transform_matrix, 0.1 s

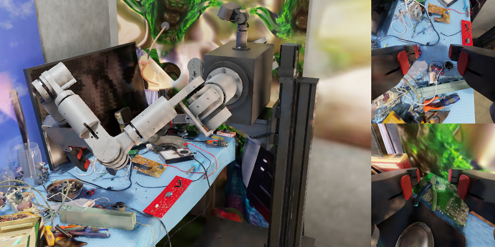R 439 -557 52, 40 -86 -33, -91 -42 1, 104. L 431 339 151, -3 -57 -82, -100 1 2, 106. Camera -420 1593 866, 35 -87 -34, -93 -37 0
right matrix: 0.147 -0.906 0.396 0.439 -0.297 -0.422 -0.856 -0.557 0.943 0.008 -0.332 0.052; gripper: 0.104
left matrix: 0.003 -1.000 -0.025 0.431 -0.818 0.012 -0.575 0.339 0.575 0.022 -0.818 0.151; gripper: 0.106

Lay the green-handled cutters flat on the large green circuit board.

right matrix: 0.145 -0.906 0.397 0.439 -0.295 -0.423 -0.857 -0.552 0.944 0.007 -0.329 0.063; gripper: 0.106
left matrix: 0.002 -1.000 -0.025 0.431 -0.818 0.013 -0.575 0.339 0.575 0.022 -0.818 0.151
